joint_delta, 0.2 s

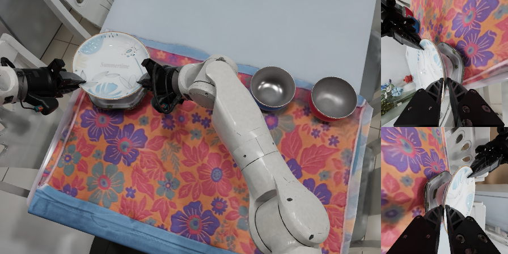R joints -27 -91 27 -46 -36 -38 40, 533 199 111, 11 75 -65, 19 63 76, 7. L joints 80 -36 -93 -85 27 -47 -58, 484 354 122, 51 -48 -71, -54 47 -70, 7. Camera 164 -27 942, 32 9 -94, 26 -96 0

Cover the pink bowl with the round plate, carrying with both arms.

R502498499503500500505517 L494501507504494502492517
